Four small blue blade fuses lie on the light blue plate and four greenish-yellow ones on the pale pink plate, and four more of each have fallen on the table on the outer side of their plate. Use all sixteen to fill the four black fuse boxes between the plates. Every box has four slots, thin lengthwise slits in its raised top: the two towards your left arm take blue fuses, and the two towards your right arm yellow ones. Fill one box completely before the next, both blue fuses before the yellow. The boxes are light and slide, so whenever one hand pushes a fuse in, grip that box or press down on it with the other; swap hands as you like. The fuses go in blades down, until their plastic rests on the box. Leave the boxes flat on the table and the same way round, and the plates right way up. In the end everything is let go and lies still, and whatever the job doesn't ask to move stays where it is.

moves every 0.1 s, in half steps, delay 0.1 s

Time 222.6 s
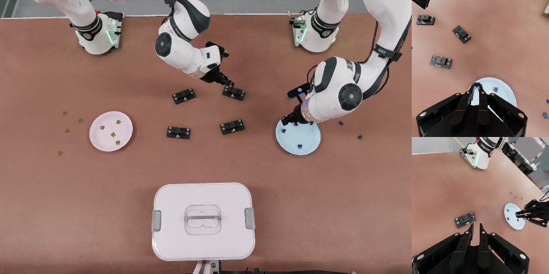C570 R523726388561579512562463431019e400610428 L575739356480594527588506546016e626602425

L430470536519494522490
L426476535522494524490
L419480539526492523490
L406480546530488526490
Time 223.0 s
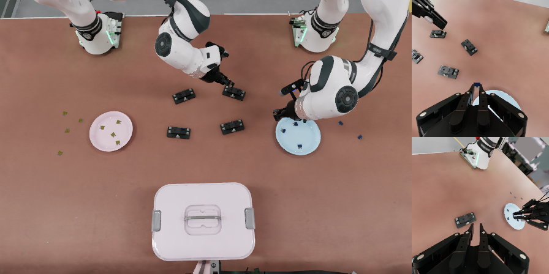C570 R523726388561579512562463431019e400610428 L566736362473590535587507550016e626602425

L422482534523490521490
L418484535526490523490
L412484538528488523490
L401482545530488524490
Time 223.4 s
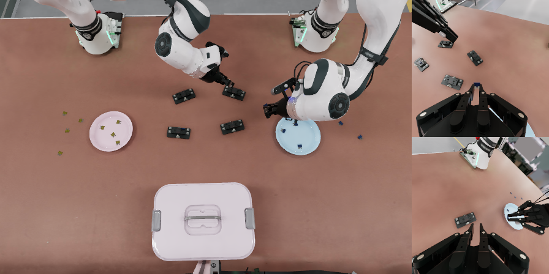C570 R523726388561579512562463431019e400610428 L556735368465583544584507554016e626604421

L419484532523490521490
L416484535525490521490
L410484539530488522490
L401484545532488524490
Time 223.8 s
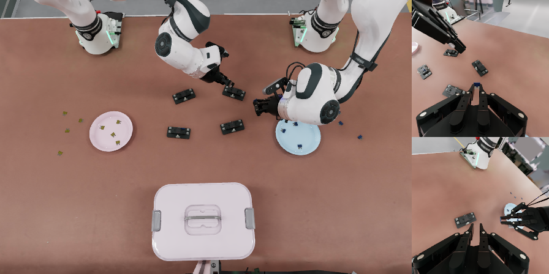C570 R523726388561579512562463431019e400610428 L545735374457574552581506558016e625608416

L399486545536488525490
L407488541536488525490
L417486533534488523490
L433484521527490521490
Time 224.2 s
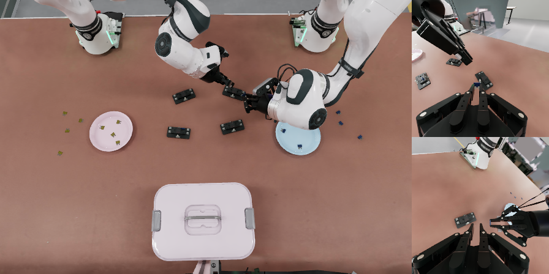C570 R523726388561579512562463431019e400610428 L535736381451563560579503562016e625612411

L442482517525490519490
L450478513525490519490
L454476512525490519490
L456474512522490518490
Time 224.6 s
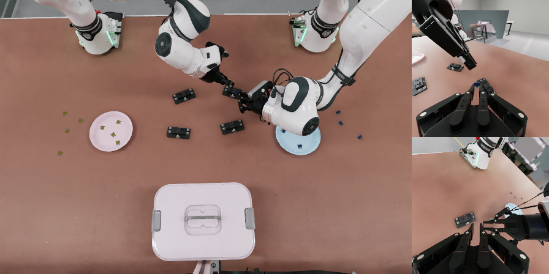C570 R523726388561579512562463431019e400610428 L530737384446553566577499564016e625618405

L457474510522490518490
L462474506518492516490
L464474506518492516490
L464474506518492516490
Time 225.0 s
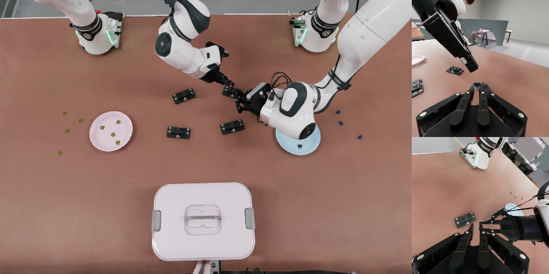C570 R523726388561579512562463431019e400610428 L527738386444546568576497565016e626622402

L466472504516492515490
L469472501513492513490
L473470498509492512490
L476468495507492511490
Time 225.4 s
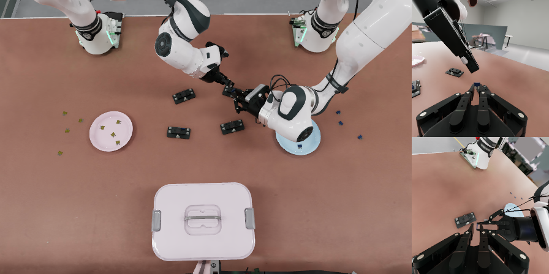C570 R523726388561579512562463431019e400610428 L526738387442542570576495565016e626624400

L479466497507494511490
L479466497505494511490
L479466497505494511490
L479468497505494511490
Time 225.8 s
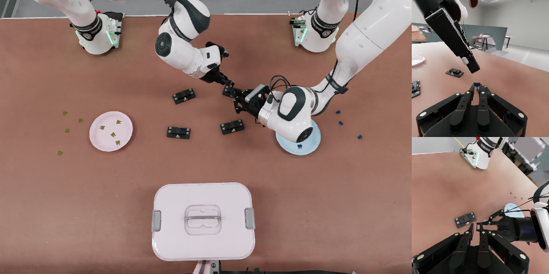C570 R523726388561578512562463431019e400610428 L525738387442541570576495565016e626625400

L479468497505494511490
L481470496505494511490
L481470496505494511490
L481470496505494511490
L481470496505494511490
L481470496505494511490
L483474498504494509490
L489482498502496508490
L496490501
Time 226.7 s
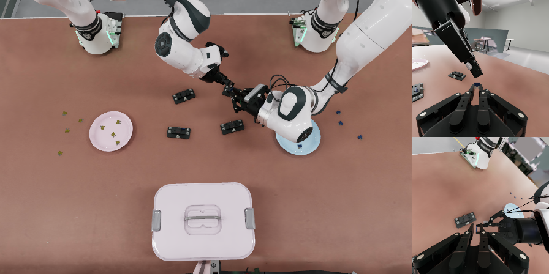C570 R523726388561578512562463431019e400610428 L523735386439538570574496567016e626625400

L500496502
hold
hold
hold
hold
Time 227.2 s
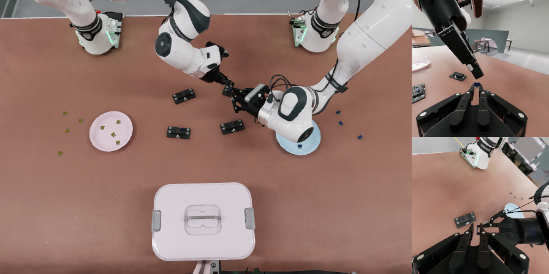C570 R523726388561578512562463431019e400610428 L523734386438537569574496567016e627625400

hold
L501500504
L501500504
L501500504
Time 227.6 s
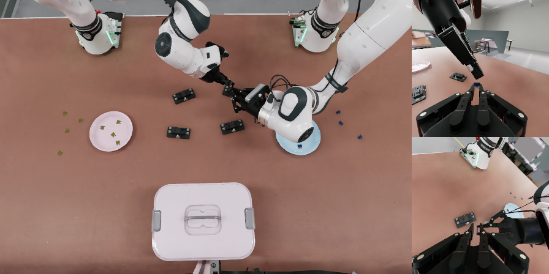C570 R523726388561578512562463431019e400610428 L523734386438536569574497567016e627625400

hold
R500508498 L503502503
R501512496
R500518492
R500518492
R503524493
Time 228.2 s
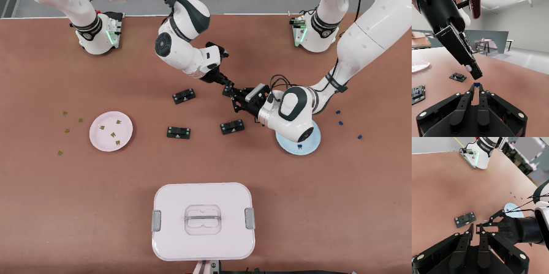C570 R522726388561579512562463431019e400610428 L523734387438536570574497567016e627625400

R507528494
R507530494
R509528494
R509524494
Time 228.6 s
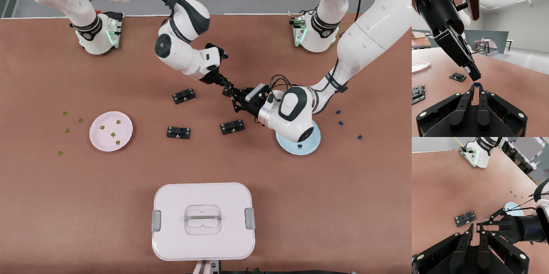C570 R522728388560579512562463430019e400611428 L523734387438536570574497567016e627625400

R511520493
R511516495
R509516496
R509516496
R509516494
R509516494
R509516494
R509516496
R509516496
R509514496
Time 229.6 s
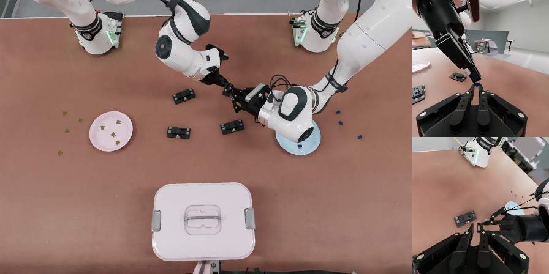C570 R522728387560579512561463430019e401611427 L523734387438536569574497567016e627625400

R507512496
R507510496
R505510497
R505510497
R505510497
R505510497
R505510497
R505508497
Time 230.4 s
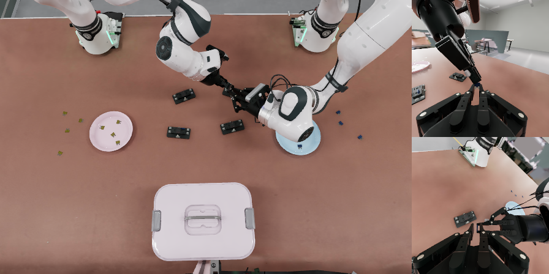C570 R523729387561579512561463430019e401612426 L523734387438537569574497567016e627625400

R503506497
R503504497
hold
hold
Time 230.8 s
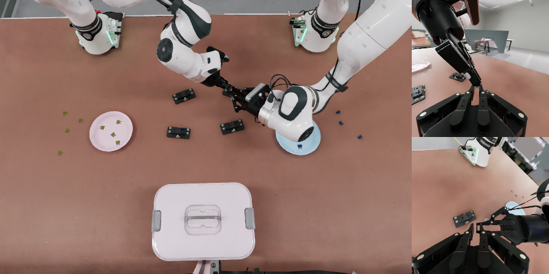C570 R523730387561578512562463431019e402613425 L523734387438537569574497567016e627625400

hold
hold
R498500502500500500482
R498500502500500500482
R498500502500500500483
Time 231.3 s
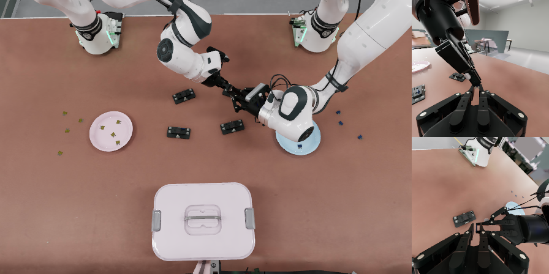C570 R523730387561578512562463431004e402613425 L523734387438537569574497567016e627625400

R500498500
hold
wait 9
L498500500500500500514
L498500500500500500513
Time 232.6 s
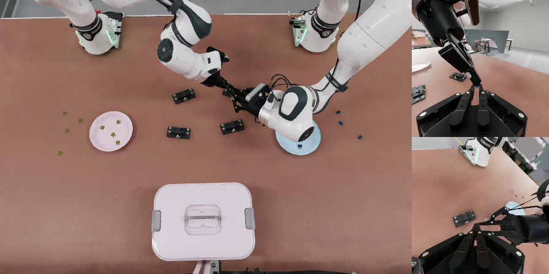C570 R523730387561579512562463431004e402613425 L523734387438537569574497567016e627624400

L498500500500500500513
L498500500500500500506
hold
R497502503
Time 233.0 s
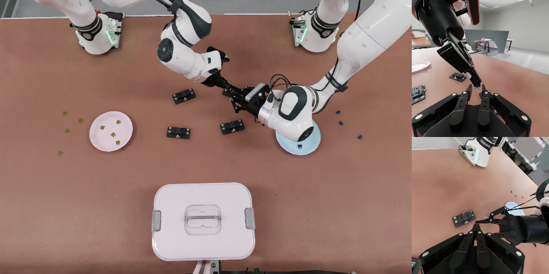C570 R524730387561578512562462431004e402613425 L523734387438537569574497568029e627625400

R497502503
R497502503
R497502503
R496502501
R496502501
R495498503 L508504490
R495494503 L515508482
R480496500505506503497 L518508471501496494500
R466496495507512505497 L521506458500494490500
R441498483514524509497 L504506438502488481500
R420500473521534512497 L487504423503482475500
R403500462522536514497 L465508418502480471500
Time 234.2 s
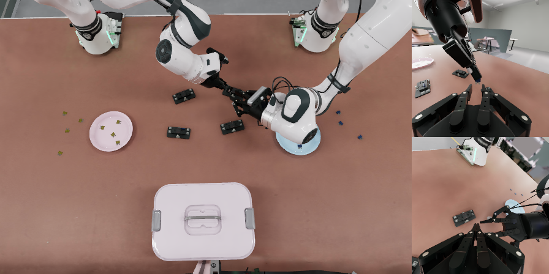C570 R520731384560579511557466425004e400612425 L524735380436540565569493572029e626625400

R395498460522536514497 L447516418502480471500
R398496464521532512497 L440520425502482473500
R399496463521530510497 L433526429503484477471
R401498463521530510497 L428532428505484478471
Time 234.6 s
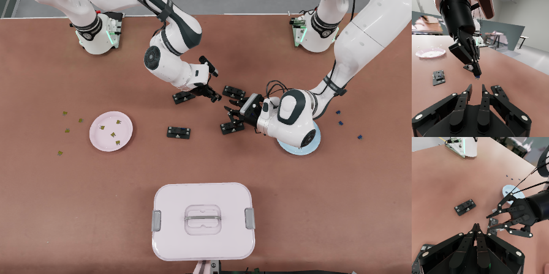C570 R510733376558581509548475416004e397611425 L517735371435548559561487578029e623625400

R403500458521530510497 L424538427506482480472
R424496474516524507497 L444538441507486484487
R426498473516524507497 L442542441507486484500
R426500471518526506497 L439544440507486484500
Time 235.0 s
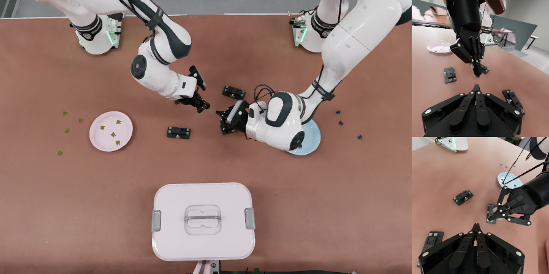C570 R498735368555583507538482409004e394609425 L507737363434553554553482583000e616629399

R418502463518530506497 L432546433504484483500
R432498472515524505497 L445542447505488485500
R430502471515524505497 L441546448504486483500
R429506469518526506497 L437550447504484481500
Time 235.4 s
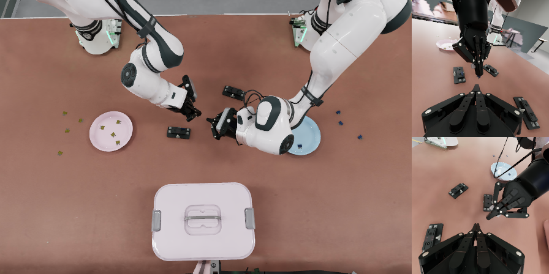C570 R489738361554584506528488405004e392609423 L498740356432555549545478587000e610634397

R424512462518528506497 L431554440503482479500
R441506474513522505497 L446548453502488483500
R447512475515524505497 L448550458502486483500
R456516479515524505497 L454552461502484483500
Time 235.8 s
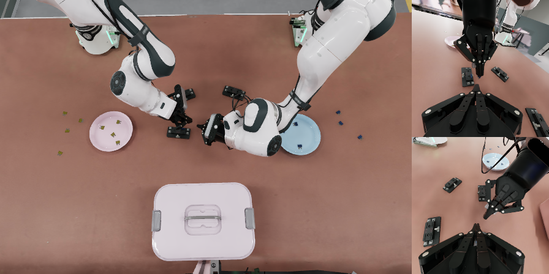C570 R480740354552585504518494402004e390610422 L488743351432559544536474590000e603640396

R460522478516526507497 L459552462502484483500
R465522481513522505497 L466546467503486485500
R474526485513520505497 L471544472503486485500
R483526487513520505497 L476544477503486485500
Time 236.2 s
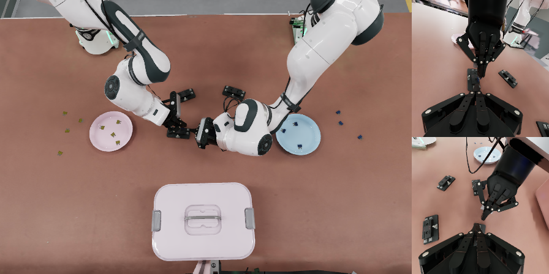C570 R474743350551586503506500400004e390610421 L480746347431562538526472592000e598644397

R489524488513520505497 L481544480501486485500
R493522487512518506497 L483540481501488485500
R497520486509518504497 L486538483501488487500
R500516490507514503497 L492534483502492489500
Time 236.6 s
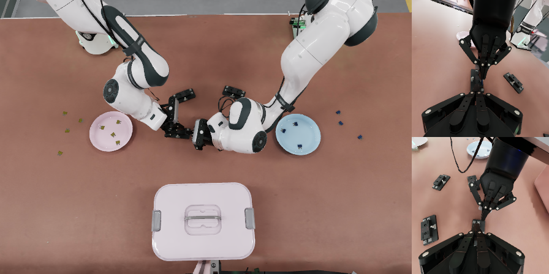C570 R472746349549587503497505400004e390612420 L477749346432564534519470594000e595645398

R502516491507514503497 L493536485502490489500
R502518491507516505497 L493538487502490489500
R504516491507514505497 L493536489502490489500
R504512491505510503497 L496532491502494491500
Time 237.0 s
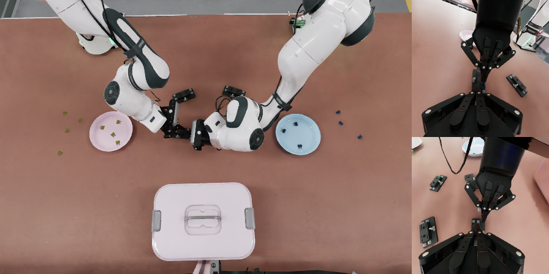C570 R472748349549587503492508401004e391612419 L476750346432566531514470594000e593645398

R504508491502508502497 L498528492503496493500
R502506491500506502497 L502526489503496493500
R500504492 L504526489503498493500
R502504491 L504526489501498496500
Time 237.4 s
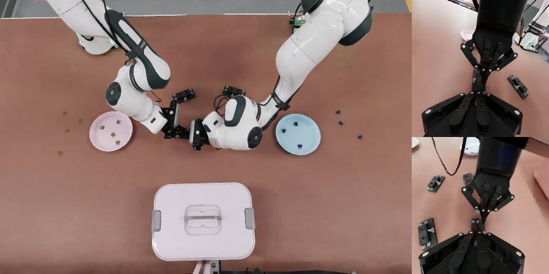C570 R472749349548587503491509401004e392613418 L475751346432566531513470594000e593646398

R503504493 L504526491
R503504493 L502524491
R503504493 L502524491
R503504493 L502524491
R503504493 L502524491
R501504494 L502524491
R501502496 L502524491
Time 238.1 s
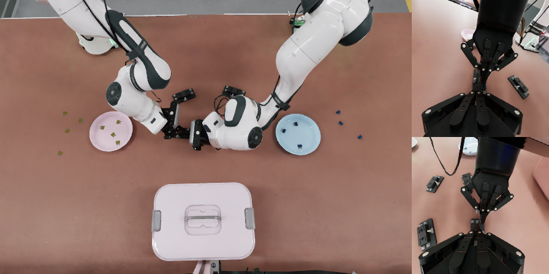C570 R472749348548588503489509401004e392613419 L475751346432567530512470594000e593646398

L502522491
L500518492
L499510494
L499504496
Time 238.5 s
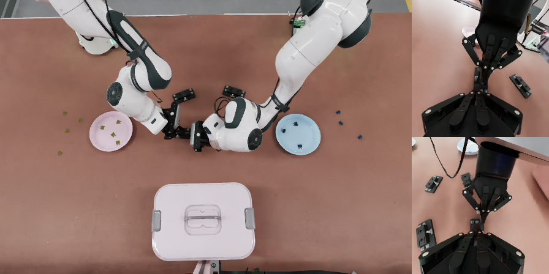C570 R472749348548588502489509401004e392613418 L476754345432567530511469594000e593648398

hold
hold
hold
hold
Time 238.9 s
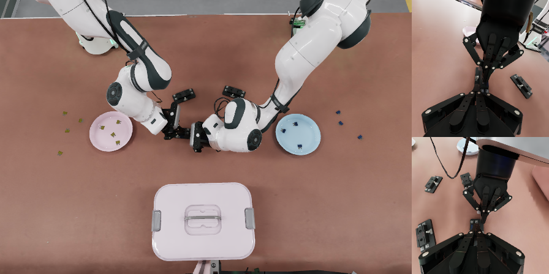C570 R472749348548588502489509401004e392613418 L475754344432567530511469594000e592648398

hold
hold
hold
R500504500 L499508504502500500500
R500508502500496500497 L497514507502498500500
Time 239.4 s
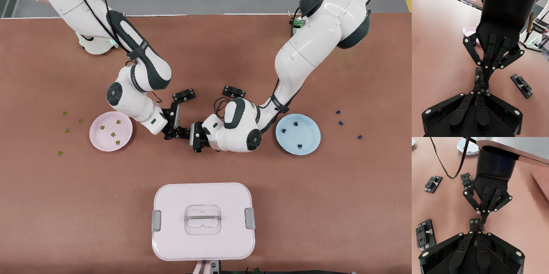C570 R472749348548588502489509401004e393613418 L475754344433568530511469594000e592648398

R500510502 L497516505
R500512502 L497518503
R500510500 L498516498
R500508500 L497514497
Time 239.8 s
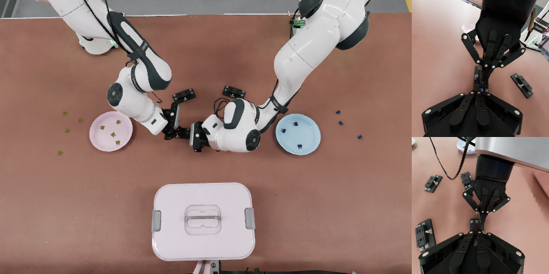C570 R472750348548588503489509401004e393614418 L475757346433568531511468594000e592649398

R500508500 L497512495
R500506498 L497510495
R500506498 L497510497
R502506498 L499510496
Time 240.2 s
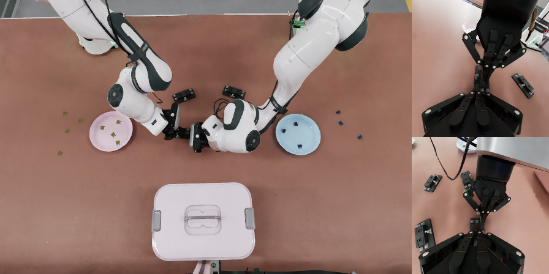C570 R472751348548588503489510401004e393614418 L475757345433567531511468594000e592650397

R500506498 L500510498
R500506498 L500510498
R500506498 L500508498
R502506498 L500508498
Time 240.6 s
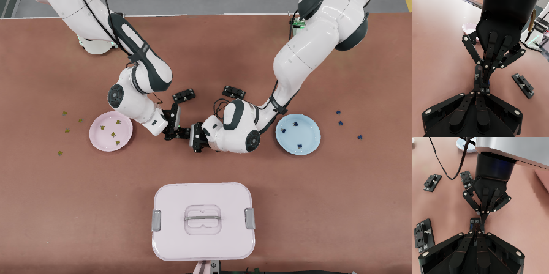C570 R472752348547588503488510401004e393615417 L475757345433567531511468594000e592650397

R502506498 L500508498
R500506500 L500508498
R500506500 L500506498
R500504500 L500506498
R502504498 L500506498
R501504496 L500506498
R503504495 L500506498
R503504493 L500506498
R500502498 L500506500
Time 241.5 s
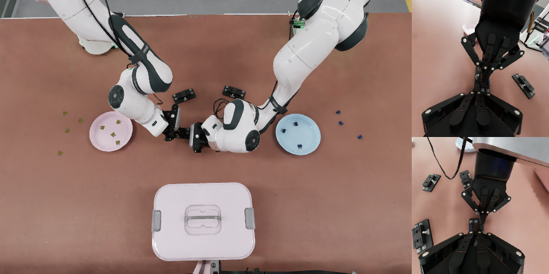C570 R472752348548588503488510401004e393615417 L475757345433568530510468594000e591650397

R498502502 L500506500
R497504507 L500506500
R498504509 L500506500
R497506507 L500506500
R497508505 L500506500
R498508502 L500506500
R498508502 L500506500
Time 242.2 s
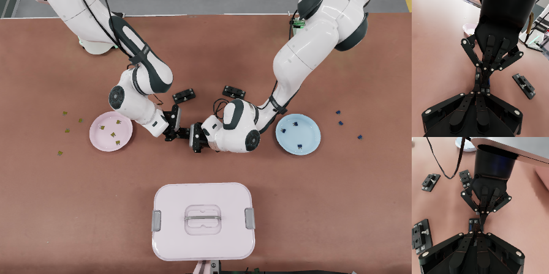C570 R472753348547588503488510401004e393616416 L475757345433568530510468594000e591650397

R500506502 L500506500
R500506502 L500506500
R500504500 L502506500
R500504500 L500506500
R500504500 L500504500
R500504500 L500504500
R500504500 L500506500
R500504500 L500506500
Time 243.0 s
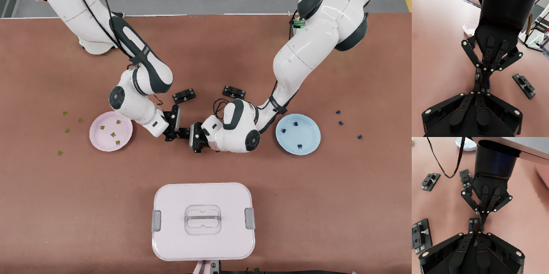C570 R472753348547588503489510401004e393616416 L475757345433568530510468594000e591650398

L500504500
L500504500
L500506502
L500506502
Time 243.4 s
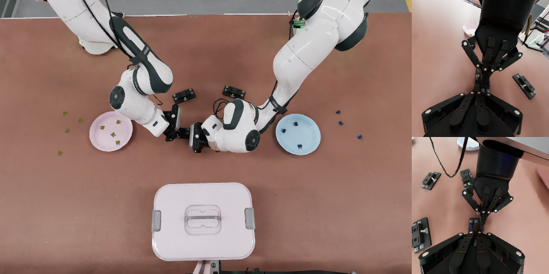C570 R472753348547588503491509401004e393616416 L475757345433568530510468594000e591650398

L500506502
L500506502
L500506502
R498498502 L500500502
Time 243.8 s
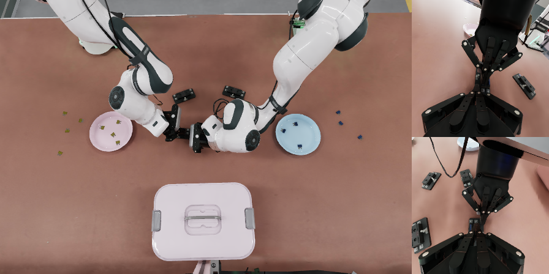C570 R472753348548588503491509401004e393616416 L475757345433568530510469594000e591650397

R500494500 L500496500
R500494500 L500490500
R500494500 L500482500
R500494502 L507476503
R498494502 L512468506
R498494502 L516464509
R498494502 L519458512
R498494502 L522454514
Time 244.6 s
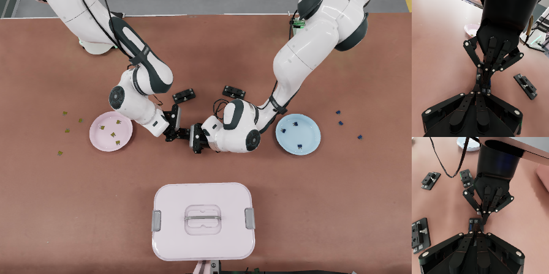C570 R472753348548588503491508401004e393616416 L475757344432568529509469595000e592650397

R498494502 L524452517
R498494502502502500514 L525450521
R498492502502502500507 L524452523
R498486502502502500507 L524452523
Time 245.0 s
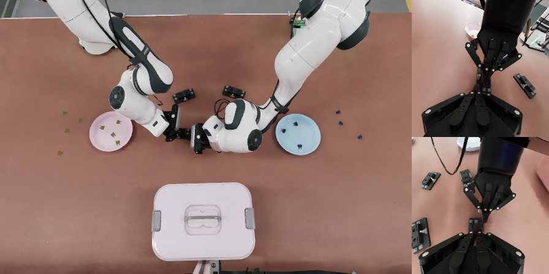C570 R472753348548588503491508401015e393616416 L476755343433568528509470595000e592649398

R498482502502502500495 L522452524
R499476504 L519456522
R497468507 L517460523
R496460509 L515462523
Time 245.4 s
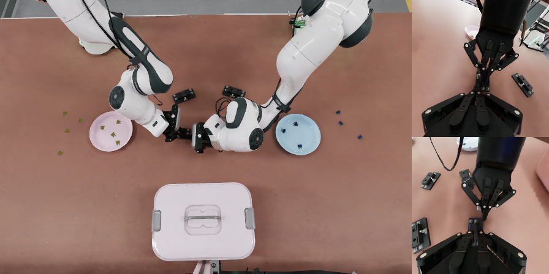C570 R472753347548588503491508401010e393616416 L477754343433569528509470595000e593647398

R494452512 L515464521
R491448514 L513464522
R490450519 L513464520
R486456522 L513462520
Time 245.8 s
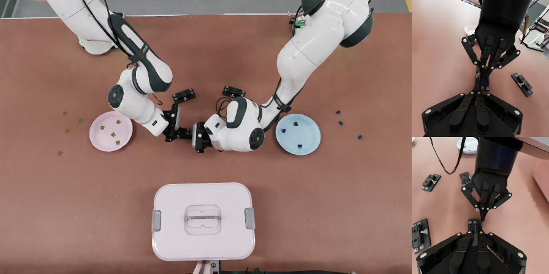C570 R473750346548587501491507401010e393615417 L478754344433569528509470595000e593647398

R479464523506502501500 L513462520
R472470523507504503500 L513462520
R468472522507504503500 L513462520
R468474522505504503500 L513464520
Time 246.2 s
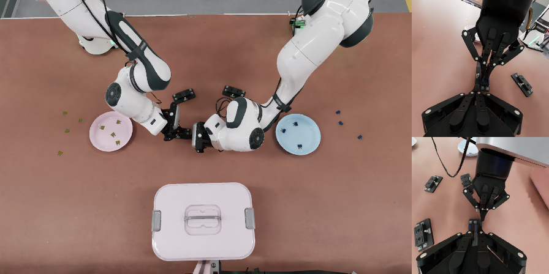C570 R472748346548587502490507401010e392613418 L478754344433568528509470595000e594646398

R474474522504504501500 L515468519
R481474523 L512476518
R486474522 L508486519
R489474523 L506492517
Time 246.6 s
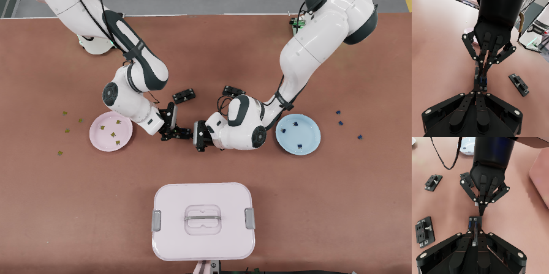C570 R470748346548588501490507401010e391613419 L479750344433568528509470595000e595644398

R491476523 L504494518
R490476521 L503492516
R490476521 L503492514
R492476520 L503492514
R492476520 L503492514
R492476520 L503492514
R492476520 L503492514
R492476520 L503492514
R492476518 L503490512
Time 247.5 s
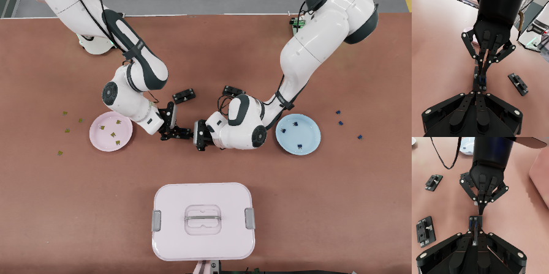C570 R469747347548588502489508401010e390612420 L479751345433568529509469595000e595643398

R493480516 L502492510
R494488510 L502492508
R497496505 L501496506
L501496504
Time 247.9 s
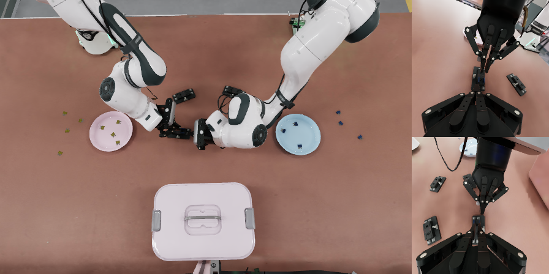C570 R469744349548588502489508401010e390610422 L479750346433568529509469595000e595642398

hold
hold
hold
L500498502
L500498502
